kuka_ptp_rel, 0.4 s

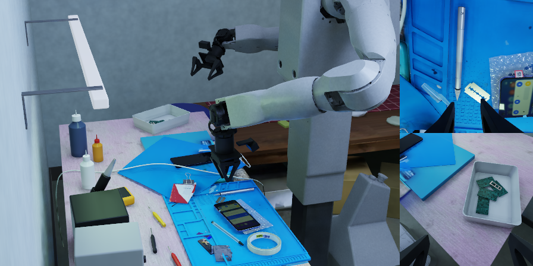R joints 44 -28 -38 119 -15 -19 60, 331 -435 178, 63 54 -56, 65 -76 0, 82. L joints 54 63 -87 -108 -36 -32 65, 428 269 74, -7 -3 -100, -14 99 -2, 27. Camera 885 1792 888, -22 -89 -39, -97 24 0

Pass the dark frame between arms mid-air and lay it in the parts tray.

R: GRIP(82.3)
L: PTP_REL {A1 -1.85, A2 5.70, A3 4.37, A4 8.10, A5 8.05, A6 9.32, A7 -1.31}
L: GRIP(47.1)
